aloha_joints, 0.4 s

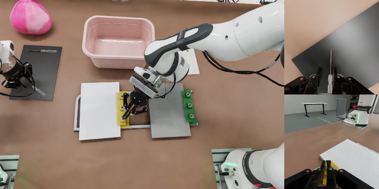R joints 9 40 35 -121 54 126 -145, 226 -26 67, -69 57 -45, 63 77 0, 5. L joints -32 9 14 -154 -11 163 -61, 396 424 35, 0 0 -100, 80 -60 0, 27. Camera 10 -9 859, 37 -11 -92, -4 -99 10
[-0.552, 0.154, 0.252, -2.690, -0.193, 2.853, -1.058, 0.32, 0.157, 0.690, 0.609, -2.117, 0.936, 2.207, -2.536, 0.06]

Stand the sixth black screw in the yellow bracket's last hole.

[-0.527, 0.220, 0.212, -2.666, -0.260, 2.895, -1.009, 0.32, 0.171, 0.700, 0.604, -2.105, 0.931, 2.221, -2.528, 0.42]
